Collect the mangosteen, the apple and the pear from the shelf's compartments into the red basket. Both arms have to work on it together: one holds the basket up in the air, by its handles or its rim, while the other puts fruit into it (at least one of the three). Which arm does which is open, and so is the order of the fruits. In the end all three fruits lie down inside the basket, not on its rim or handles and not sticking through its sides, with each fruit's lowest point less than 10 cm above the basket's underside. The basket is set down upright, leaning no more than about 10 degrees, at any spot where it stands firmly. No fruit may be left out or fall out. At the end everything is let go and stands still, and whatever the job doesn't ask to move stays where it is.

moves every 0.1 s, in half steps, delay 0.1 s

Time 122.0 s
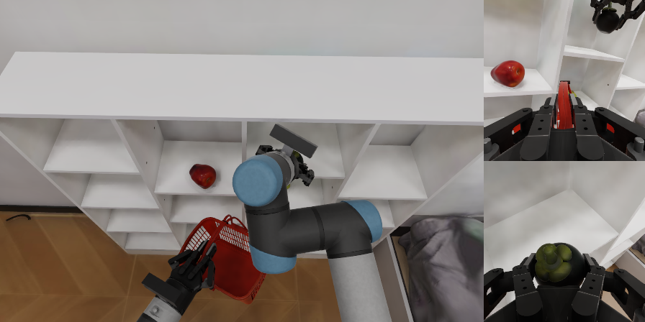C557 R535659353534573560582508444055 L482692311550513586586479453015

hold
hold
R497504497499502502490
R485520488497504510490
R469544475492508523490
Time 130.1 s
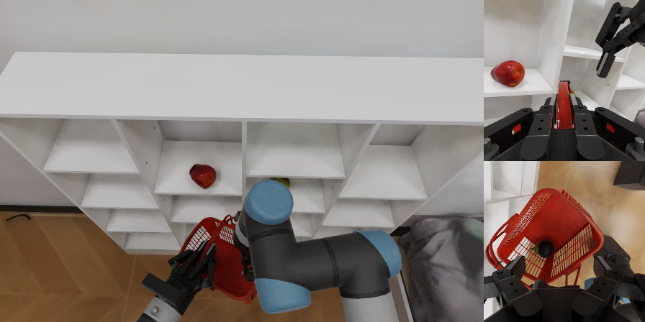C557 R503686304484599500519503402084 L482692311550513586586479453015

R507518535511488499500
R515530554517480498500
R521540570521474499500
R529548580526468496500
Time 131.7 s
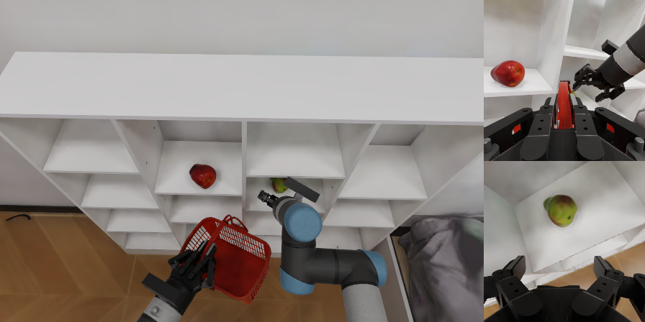C557 R532717351494583555588531464084 L482692311550513586586479453015

R538526514514482477500
R529520508510488484500
R518514503506494491500
R508508500
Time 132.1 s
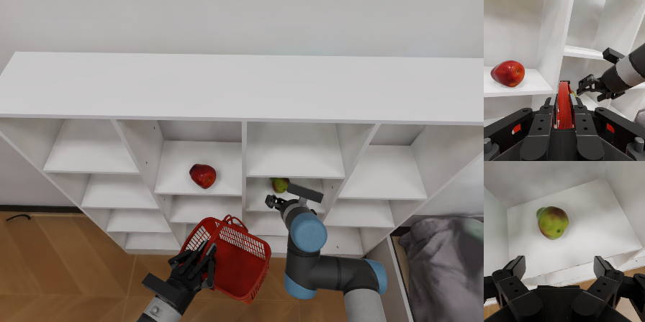C557 R539720354498578562595522476084 L482692311550513586586479453015

R502504499
hold
hold
hold
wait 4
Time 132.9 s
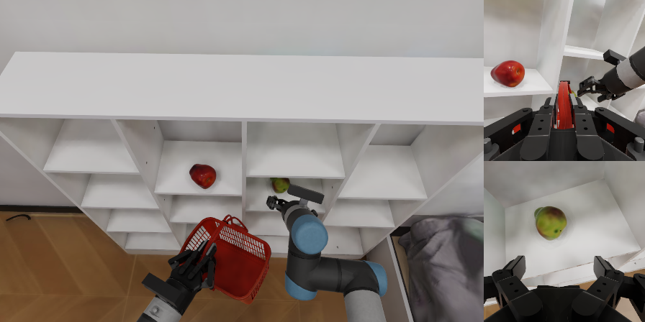C557 R539721354498578563595521477084 L482692311550513586586479453015

R498502506502496499500
R499504510503494497500
R499510518508488494500
R500514523510486492500
R499516527513482491500
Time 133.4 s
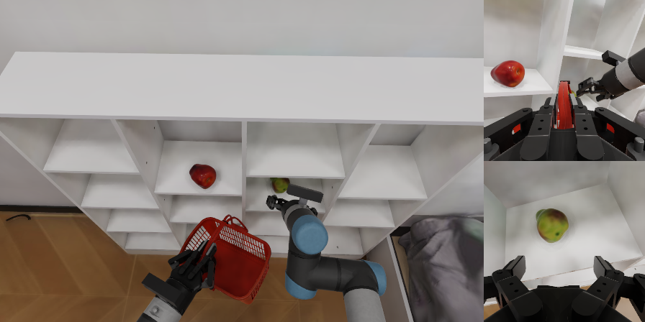C557 R540722356497576565596519482084 L482692311550513586586479453015

R497514526510484492500
R497516526510484492500
R497516526510484492500
R499518527510482492500
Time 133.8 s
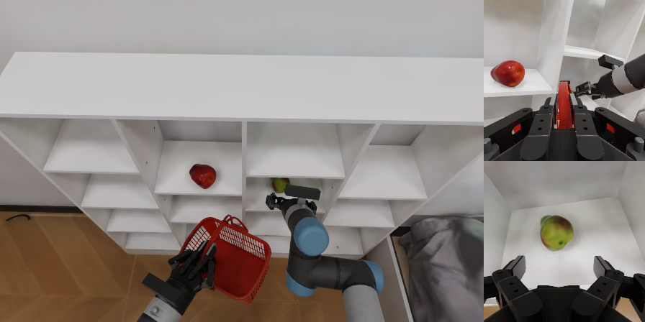C557 R539724361494571570599515493084 L482692311550513586586479453015

R499516527510482492500
R499518529510482492500
R497516528512484493500
R497518526512484493500
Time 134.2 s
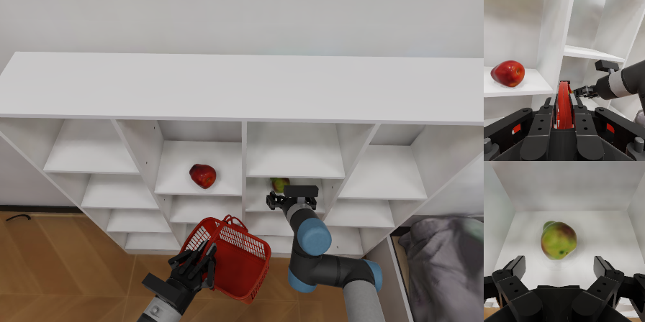C557 R539727365490566575599510505084 L482692311550513586586479453015

R497516526510484492500
R499518527511482490500
R499516527510482492500
R497516526510484492500
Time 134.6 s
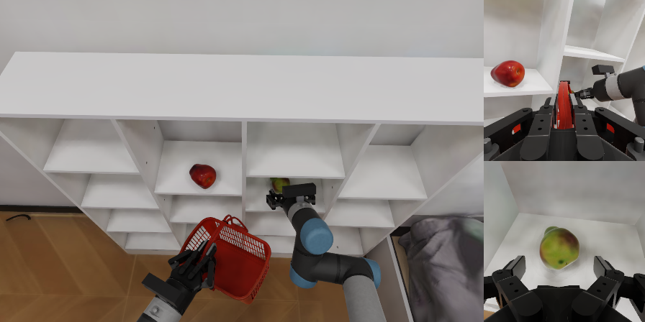C557 R539729370485561578599504516084 L482692311550513586586479453015

R495516526508488494500
R495516528505492495500
R495516526
R493516525
